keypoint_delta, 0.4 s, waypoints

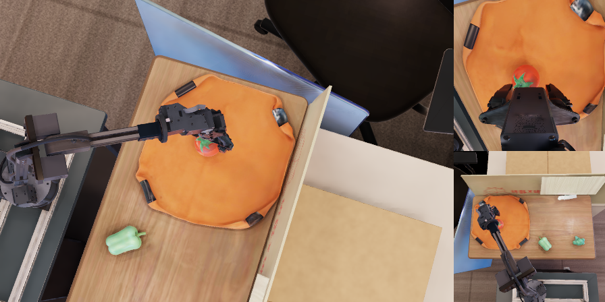R -45 1213 246, 1 100 1, 87 -1 -50, 49. Camera 1293, -1 98 18, 100 1 0

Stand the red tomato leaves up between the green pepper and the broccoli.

R496531505493500501502502497
